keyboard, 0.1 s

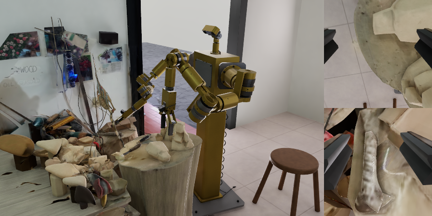R -367 876 2022, -72 67 20, 34 8 94, 54. L 23 624 1350, -6 100 -3, -39 0 92, 81. Camera 841, 0 34 94, 100 0 0

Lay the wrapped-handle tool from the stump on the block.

R> d1 f9 s6 x4
